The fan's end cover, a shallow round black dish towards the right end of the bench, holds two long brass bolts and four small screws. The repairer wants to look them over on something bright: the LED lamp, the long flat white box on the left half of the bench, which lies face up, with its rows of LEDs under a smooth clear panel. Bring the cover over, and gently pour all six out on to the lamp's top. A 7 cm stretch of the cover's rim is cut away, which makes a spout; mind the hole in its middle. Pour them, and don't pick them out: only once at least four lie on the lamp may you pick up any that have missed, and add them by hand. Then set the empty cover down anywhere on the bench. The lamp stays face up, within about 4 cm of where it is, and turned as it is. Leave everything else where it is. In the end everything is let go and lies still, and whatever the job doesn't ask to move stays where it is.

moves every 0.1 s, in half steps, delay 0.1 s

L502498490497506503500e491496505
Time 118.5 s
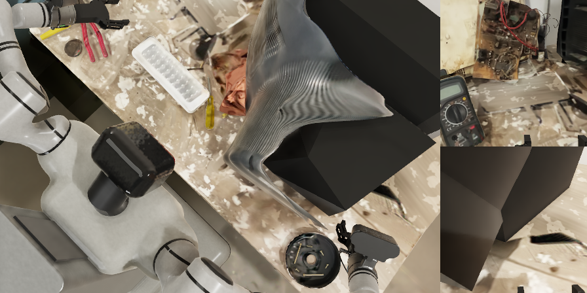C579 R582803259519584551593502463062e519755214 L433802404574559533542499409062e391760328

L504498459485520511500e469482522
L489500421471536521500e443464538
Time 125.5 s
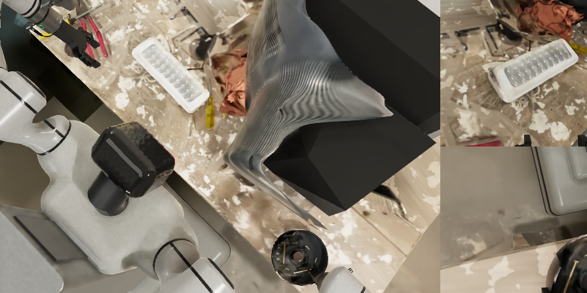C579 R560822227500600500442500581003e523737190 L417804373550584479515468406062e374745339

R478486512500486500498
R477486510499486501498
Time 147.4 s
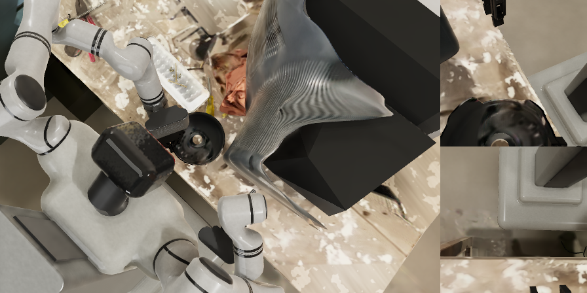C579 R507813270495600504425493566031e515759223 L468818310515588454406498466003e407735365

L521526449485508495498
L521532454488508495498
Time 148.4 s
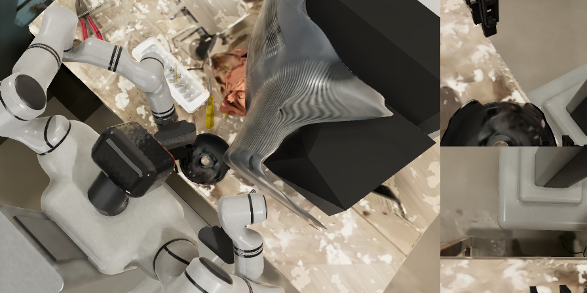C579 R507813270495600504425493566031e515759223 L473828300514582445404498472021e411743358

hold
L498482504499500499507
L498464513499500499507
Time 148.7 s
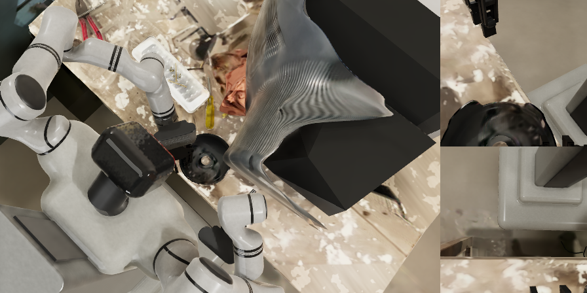C579 R507813270495600504425493566031e515759223 L473827300515582445404498472023e411743359

L491440529501498501505
L488420538
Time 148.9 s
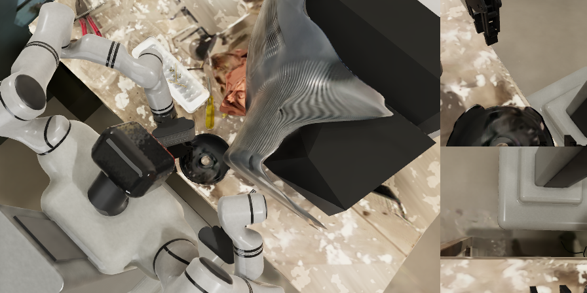C579 R507813270495600504425493566031e515759223 L473822301515581444404499472028e410741360

L490430536
L490448531
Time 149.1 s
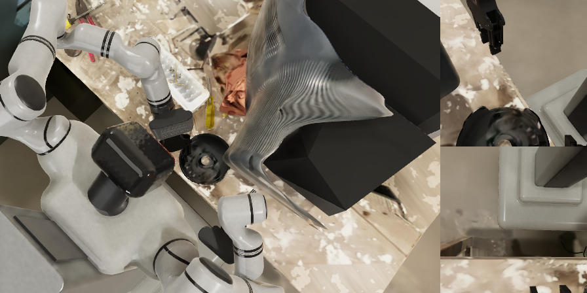C579 R507813270495600504425493566031e515759223 L472814304515581444404499472028e409736364

L492474515
L497492508
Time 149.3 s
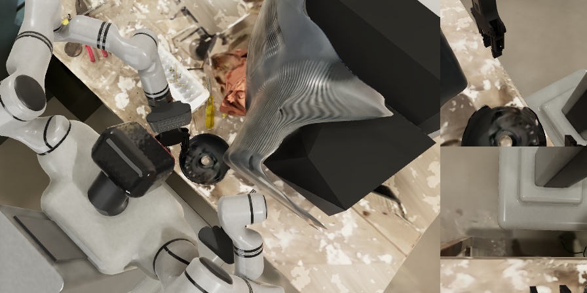C579 R507813270495600504425493566031e515759223 L471809307515582444404499472028e408733366

L497500503
Le499508496
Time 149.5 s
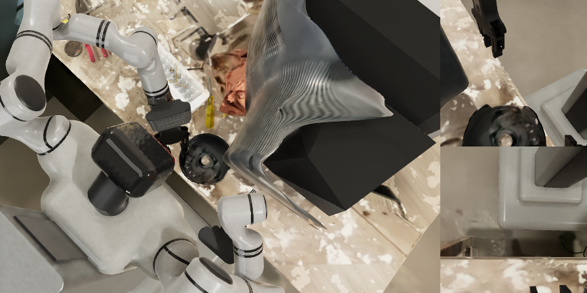C579 R507813270495600504425493566031e515759223 L471809307515582445404499472028e408733366

hold
hold
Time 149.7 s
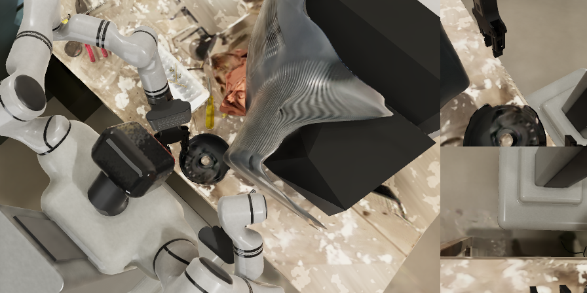C579 R507813270495600504425493566031e515759223 L471809307515582445404499472028e408733366

hold
hold
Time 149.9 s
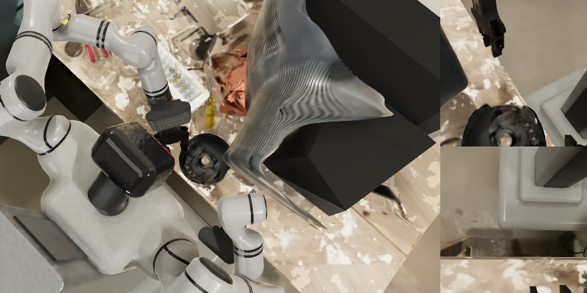C579 R507813270495600504425493566031e515759223 L471809307515582445404498472028e407734365

hold
hold
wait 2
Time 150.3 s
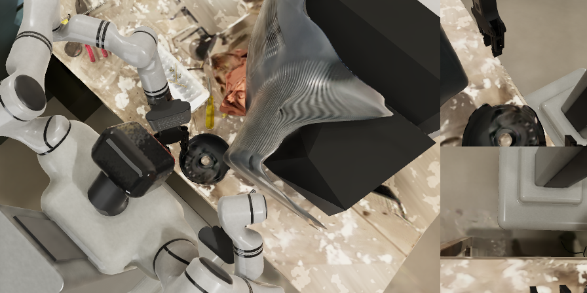C579 R507813270495600504425493566031e515759223 L471809307515582445404498472028e407734365

hold
hold
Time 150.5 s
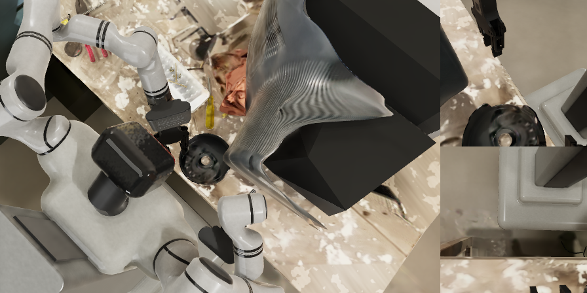C579 R507813270495600504425493566031e515759223 L471809307515582445404498472028e407734365

hold
hold
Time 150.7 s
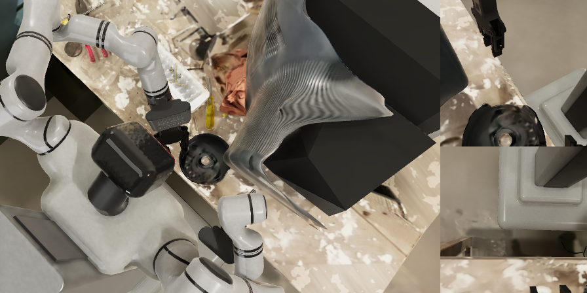C579 R507813270495600504425493566031e515759223 L471809307515582445404498472028e407734365

hold
hold
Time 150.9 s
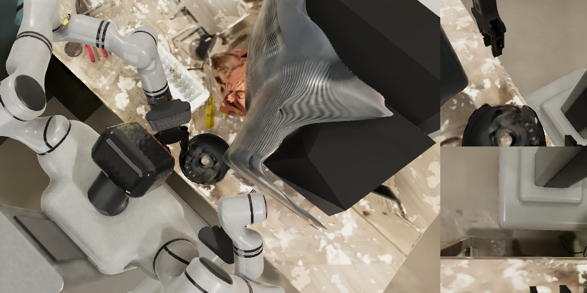C579 R507813270495600504425493566031e515759223 L471809307515582445404498472028e407734365

hold
hold
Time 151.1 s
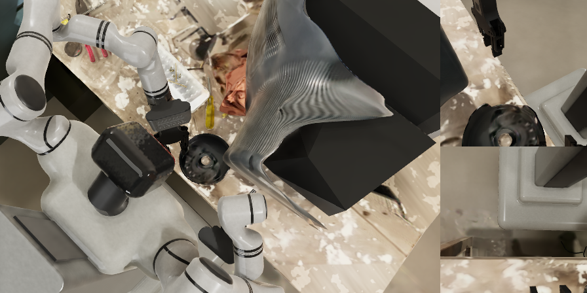C579 R507813270495600504425493566031e515759223 L471809307515582445404498472028e407734365

done
